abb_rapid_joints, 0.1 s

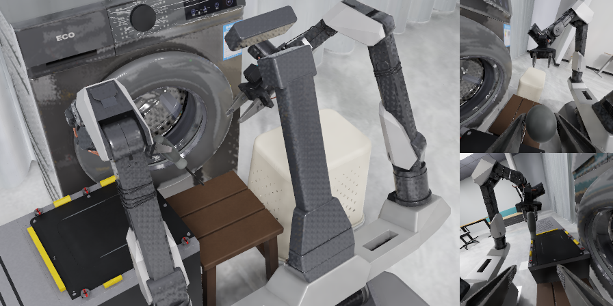R joints 29 97 -65 7 52 -39, 299 -41 614, -11 91 -39, 96 -1 -29, 50. L joints -5 85 -66 42 -55 66, 281 175 631, 0 -83 -56, -96 -16 24, 32. Camera -581 575 1467, 61 -42 -67, -56 -83 0
T_ROB_R: MoveAbsJ [29.2,96.8,-65.3,6.9,51.7,-39.2], vmax, fine, tool0;
T_ROB_R: g_MoveTo 50.0;
T_ROB_L: MoveAbsJ [-5.3,85.2,-66.5,42.0,-54.8,66.4], vmax, fine, tool0;
T_ROB_L: g_MoveTo 32.4;

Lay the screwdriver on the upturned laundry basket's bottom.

T_ROB_R: MoveAbsJ [29.3,97.0,-65.3,7.2,51.5,-39.4], vmax, fine, tool0;
T_ROB_R: g_MoveTo 49.9;
T_ROB_L: MoveAbsJ [-11.6,88.0,-67.9,36.7,-55.2,62.0], vmax, fine, tool0;
T_ROB_L: g_MoveTo 0.0;
